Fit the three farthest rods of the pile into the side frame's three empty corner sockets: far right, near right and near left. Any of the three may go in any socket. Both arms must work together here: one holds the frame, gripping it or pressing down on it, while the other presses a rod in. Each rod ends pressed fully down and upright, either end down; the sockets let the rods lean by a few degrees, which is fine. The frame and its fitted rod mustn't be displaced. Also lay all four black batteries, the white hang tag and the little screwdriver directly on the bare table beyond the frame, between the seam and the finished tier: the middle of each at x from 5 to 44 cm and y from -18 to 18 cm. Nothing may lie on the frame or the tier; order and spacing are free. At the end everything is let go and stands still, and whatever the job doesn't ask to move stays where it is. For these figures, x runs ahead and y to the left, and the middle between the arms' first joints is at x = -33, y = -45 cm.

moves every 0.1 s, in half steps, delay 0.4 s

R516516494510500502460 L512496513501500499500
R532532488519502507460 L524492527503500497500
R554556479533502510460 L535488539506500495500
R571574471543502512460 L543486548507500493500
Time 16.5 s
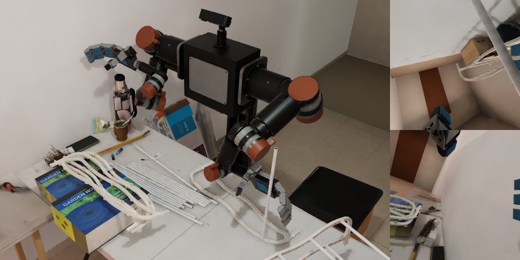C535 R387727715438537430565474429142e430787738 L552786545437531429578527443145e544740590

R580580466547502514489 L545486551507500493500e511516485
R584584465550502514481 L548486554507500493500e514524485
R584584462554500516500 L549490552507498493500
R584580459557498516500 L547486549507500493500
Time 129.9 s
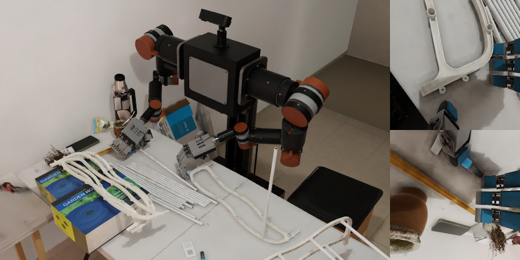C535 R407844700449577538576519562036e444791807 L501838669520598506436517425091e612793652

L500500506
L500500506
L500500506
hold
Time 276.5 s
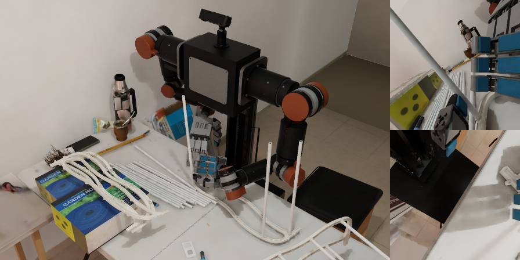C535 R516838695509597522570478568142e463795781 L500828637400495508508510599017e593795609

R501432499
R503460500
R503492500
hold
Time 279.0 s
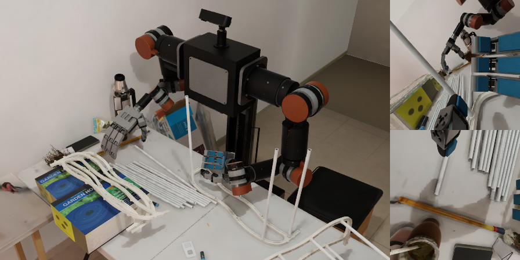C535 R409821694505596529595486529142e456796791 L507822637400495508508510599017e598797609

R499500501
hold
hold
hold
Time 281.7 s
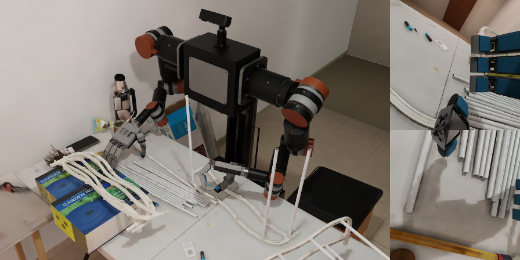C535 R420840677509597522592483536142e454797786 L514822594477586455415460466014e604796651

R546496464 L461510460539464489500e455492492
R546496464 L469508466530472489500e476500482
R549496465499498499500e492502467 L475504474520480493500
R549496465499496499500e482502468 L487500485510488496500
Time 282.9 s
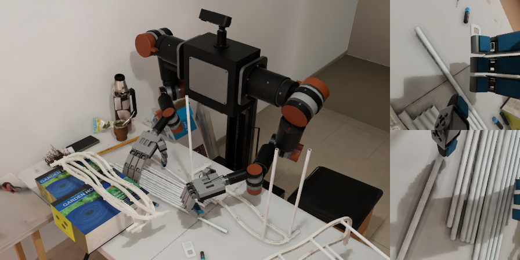C535 R449839656512597521587480544142e456797768 L501826581503600495436498423014e594795647

R539498468500492500500e482494462 Le540514467
R539498468500492500500e477492459 Le548516460
R536496468499490501500
R534496472499492501500
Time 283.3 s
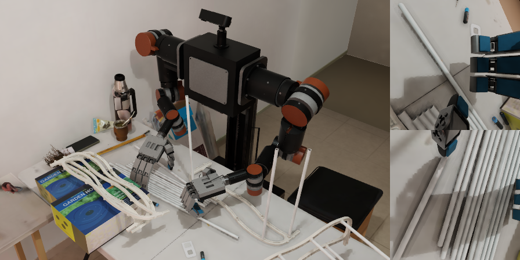C535 R459839648510597522584480551142e453796759 L501826580503600495436498423014e598797644

R530498476500494500500
R507486499e474498489 Le533508471
R485474522e460506509 Le531508469
R481464527
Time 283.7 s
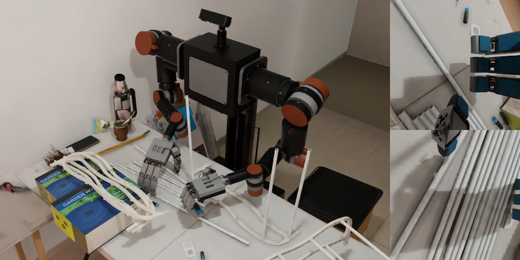C535 R466839643508597522581480555142e451795753 L501826580503600495436498423014e602798641

R486454529
R490452528
R490454528e477504510
R495476515e476500500 Le515504484
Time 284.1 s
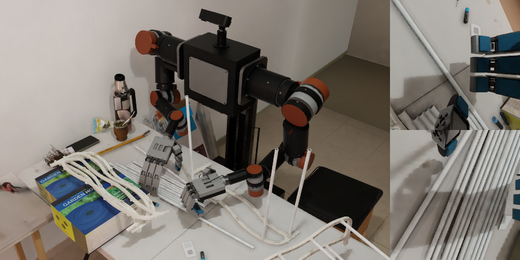C535 R464832646508597523580480557142e448795754 L501826581503600495436498423014e605799638

R499496501 Le514502485
hold
hold
hold
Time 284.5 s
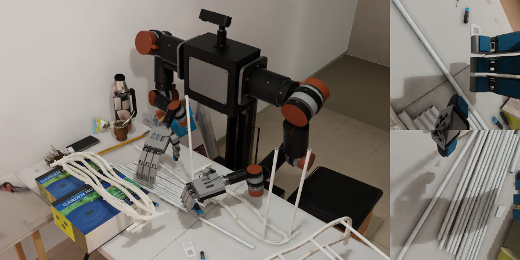C535 R463825650508597523580480557142e446796756 L501826581503600496436498423014e606799638

R516496515499498501500 L490518504
R534494529496498501500 L481534506503502500500
R555492547494498500500 L472546511506504497500
R571488565496496501500e523506544 L468556510504504496500
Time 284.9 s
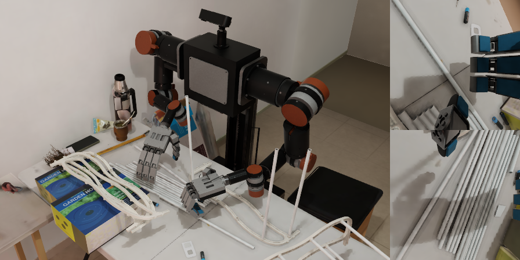C535 R463825651508597523580480557142e446796757 L501826581503600495436498423014e606799636

R581490573496496501500e524504545 L477546507
R584490573494496500500 L490536504
R585494574496494498500 L497530503
R587500573499492499500 L500524503e500500494
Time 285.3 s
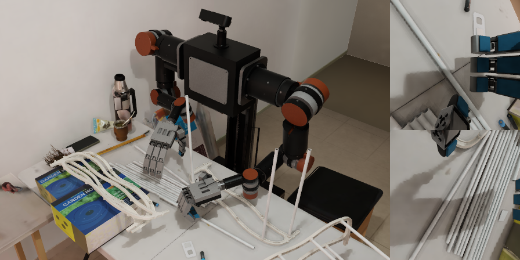C535 R476822663507598518579484559142e451797765 L495838582505600497434501425014e602799636

R587506573503492497500 L500516500e506502489
R588510572504492496500 L500510500
R584514567506492495500 L500506500
R580516563509492495500
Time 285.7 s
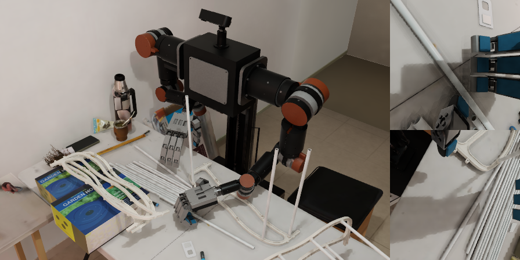C535 R493821677506599516576485563142e457796774 L495843583504600498434501425015e599798637

R560510546507492496500
R541506531503494497500 Le512504487
R519504515 Le512504487
R504502504
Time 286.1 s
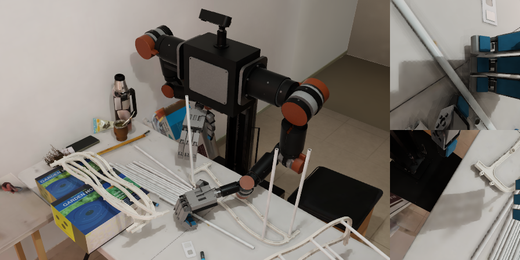C535 R513824692509597521571479567142e465795781 L494845583504600498434501425015e599798636

hold
hold
hold
hold
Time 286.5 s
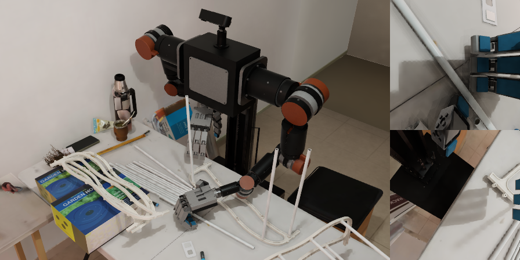C535 R516824695509597522570478568142e467794783 L494845583504600498434501425015e600799635

hold
hold
hold
L500500500500502500485
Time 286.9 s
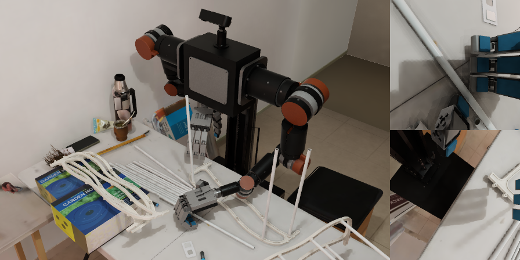C535 R516824695509597522570478568142e467794783 L494845583504600498434501425015e600799634

L500500500500502500485
hold
hold
hold
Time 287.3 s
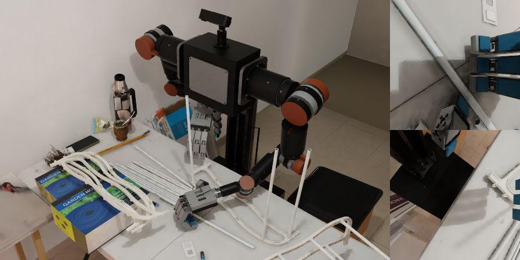C535 R516824695509597522570478568142e467794783 L495845583504600498434501425000e600799634

hold
hold
hold
hold
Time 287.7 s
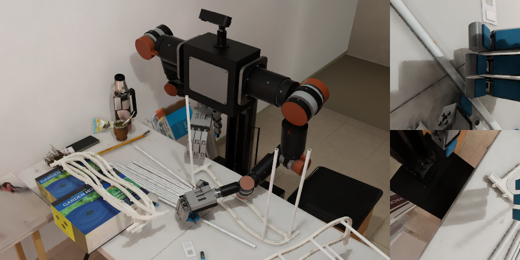C535 R516824695510597522570478568142e467794783 L495845583504600498434501425000e601799634

L500500500500500500517
L500500500500500500517
L500500500500500500509
hold
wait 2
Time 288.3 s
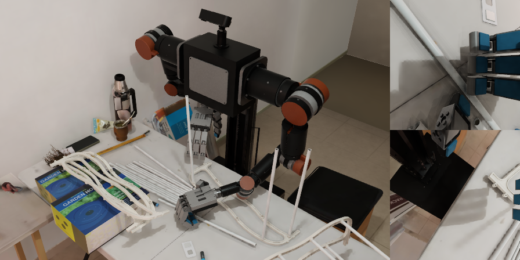C535 R516824695509597522570478568142e467794783 L494845583504600498434501425012e601799634

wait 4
L501498499
L501496499
L500496500
hold
L500496500
L500496500
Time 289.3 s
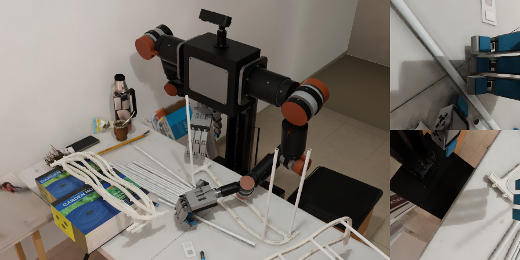C535 R516824695509597522570478568142e467794783 L495844582504600498434501425013e601799633

hold
hold
hold
hold
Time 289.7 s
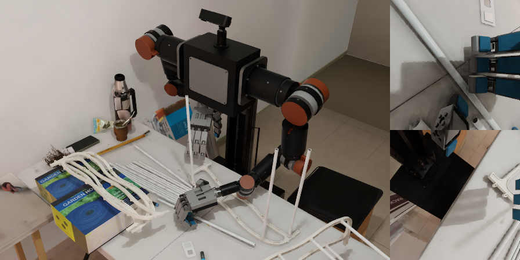C535 R516824695509597522570478568142e467794783 L495843583504600498434501425014e602799633

L500494500
L500490500
L493494495497496503500
L486498491494492505500
L490500498
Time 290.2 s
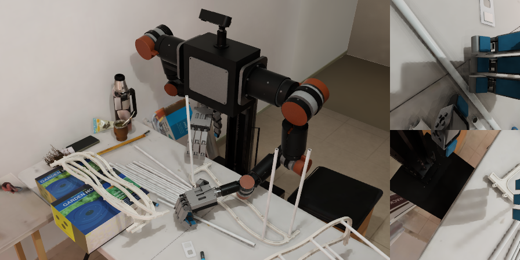C535 R516824695509597522570478568142e467794783 L495843583504600498434501425015e600799634

hold
hold
hold
L501510501
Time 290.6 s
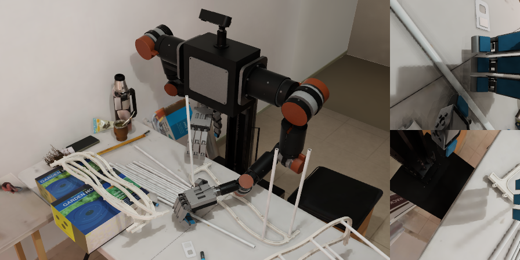C535 R516824695509597522570478568142e467794783 L493842581502600495436498423015e598798637

L501518501500498500500
L501512501
L500508500
L500504500
Le509502492
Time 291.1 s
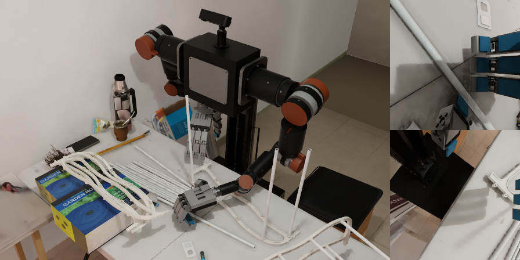C535 R516824695509597522570478568142e467794783 L493844581502600495437497423015e597798638

Le510502491
hold
hold
hold
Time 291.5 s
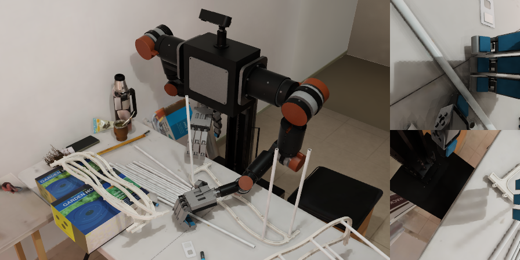C535 R516824695509597522570478568142e467794783 L493845582502600496437498422015e597797638

L500502500
hold
hold
hold
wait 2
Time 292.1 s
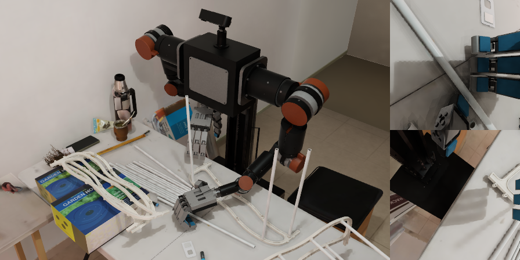C535 R516824695509597522570478568142e467794783 L493845582502600496437498423015e597798638

L501502499500500500484
L501502499500500500484
hold
hold
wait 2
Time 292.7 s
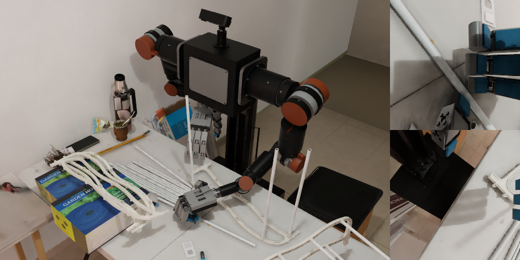C535 R516824695509597522570478568142e467794783 L493845582502600496437498423000e597798638

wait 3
L507494493
L516488488500498500500
L534494478499496499500
L547500469
L550502466500496500500
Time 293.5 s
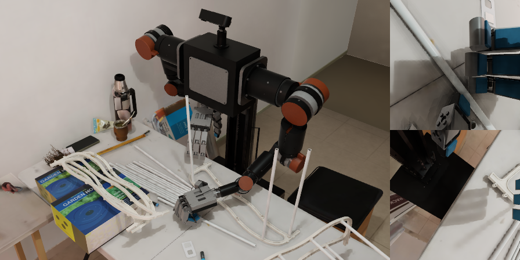C535 R516824695509597522570478568142e467794783 L494844581502600496437498422000e600798637

L552502465500494500500
L551502467500494500500
L550502469
L538504477500498500500
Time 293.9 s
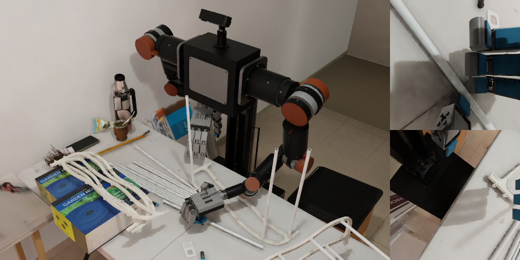C535 R516824695509597522570478568142e467794783 L504844574502600496440498420000e607799634

L524508484
L510504493
hold
hold
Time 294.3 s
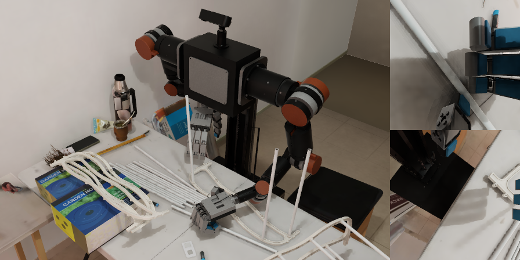C535 R516824695509597522570478568142e467794783 L513844568502600496442498419000e612800632

hold
L500500500500498500514
L500500500500498500514
L499500501500500500507
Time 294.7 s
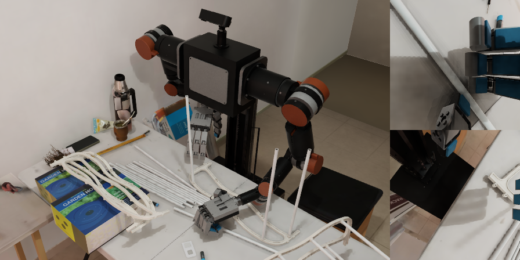C535 R516824695509597522570478568142e467794783 L514845567503600496442498418003e613800632

hold
hold
hold
hold
hold
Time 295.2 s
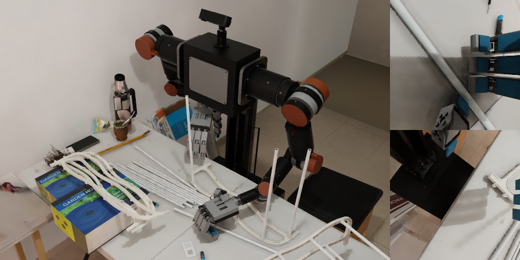C535 R516824695509597522570478568142e467794783 L514845567503600496442498418012e612800633

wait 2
L484496512
L466490522500498500500
L450492528
L441496534
L441498534
L443500532
L444500531
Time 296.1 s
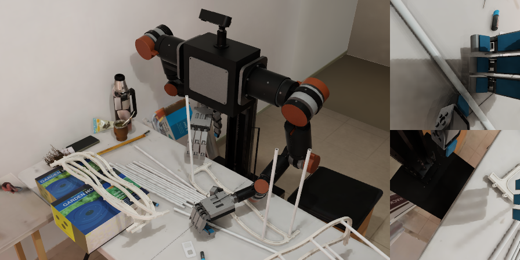C535 R516824695509597522570478568142e467794783 L507844572503600495443498418013e607799636

L447500531
L456500526
L462500521
L480502510e495498494
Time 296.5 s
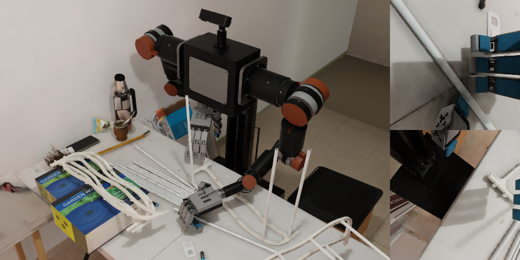C535 R516824695509597522570478568142e467794783 L493844579503600495443498418013e595796642

L497504503e514506485
L500504503
L500504500
hold
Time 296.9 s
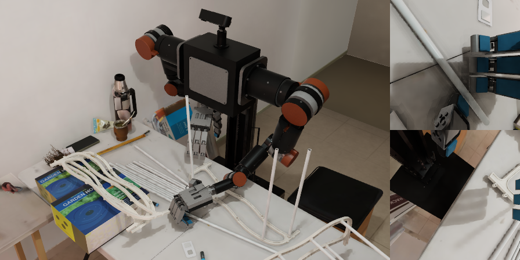C535 R516824695509597522570478568142e467794783 L488845583503600496444498417013e589794644

hold
hold
hold
L500500500500500500487
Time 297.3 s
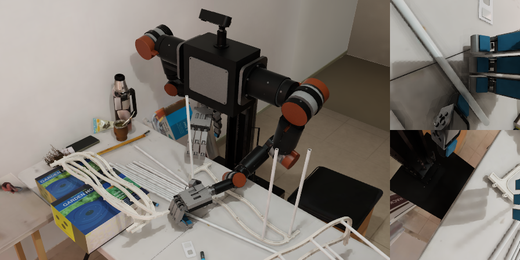C535 R516824695509597522570478568142e467794783 L487845583502600496443498418013e590794643

L500500500500500500487
hold
hold
hold
hold
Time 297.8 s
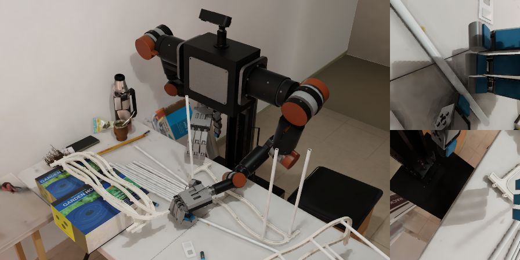C535 R516824695509597522570478568142e467794783 L487845583502600496443498418000e590794643

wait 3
L501482501
L503462503497502500500
L524454524483522508500
L547450547471540515500
L559452554466546517500
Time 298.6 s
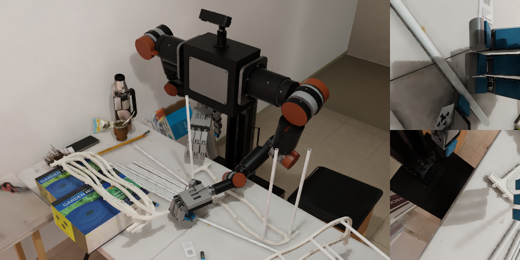C535 R516824695509597522570478568142e467794783 L488843583502600496444498417000e594795642

L561452556466548517500
L562452557466548517500
L562450557465548518500
L561450556465548518500
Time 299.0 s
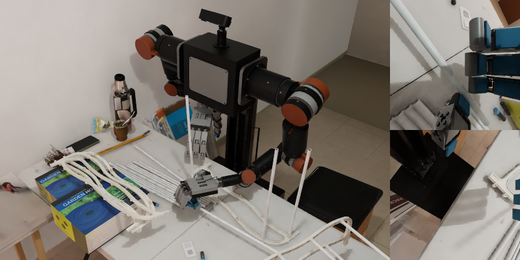C535 R516824695509597522570478568142e467794783 L497830593486596475423474442000e612798635

L559450554465548518500
R500520500 L554460554464546516500
R500542500 L548468551462546518500
R497548500 L534486542459544518500
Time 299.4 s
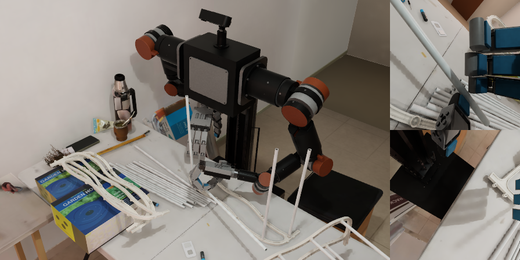C535 R516824695509597522570478568142e467794783 L509819604463585462414453478000e628798626

R497548500 L522504534455542516500
R499534501 L515514532452540516500
R499520501 L511518530452538516500
R500514500 L511518530454538514500
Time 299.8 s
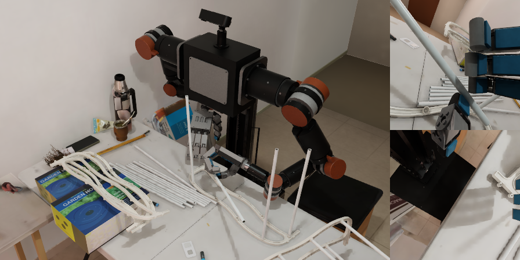C535 R517832695510597522570477568142e465794783 L519813615437565457423442525000e636795614

R499510499 L510518529452538516500
R499506499 L511518530452540516500
R500506500 L511518530454540517500
L510518529454538517500
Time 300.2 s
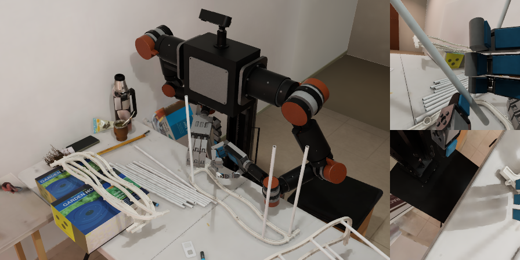C535 R516837696510597522570477568142e464795782 L522816623417539460444451567000e633793603

L510516529455536516500
L507510520467526511500
L504508513478518506500
L501504507490510504500
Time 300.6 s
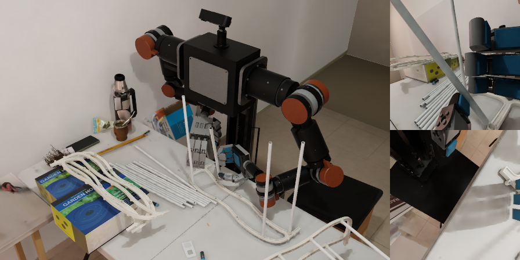C535 R516838695510597522570478568142e463795782 L525821630404515478475477594000e629791595

hold
hold
hold
L492506509504500499500
